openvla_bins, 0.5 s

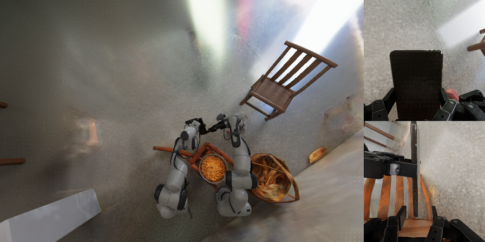R 257 89 1300, -76 38 53, 42 -33 85, 46. L 179 44 1312, 46 -20 87, 83 -25 -50, 74. Camera 1601, -8 -21 -97

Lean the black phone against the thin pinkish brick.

120 132 134 128 128 128 135 128 128 128 128 128 128 99
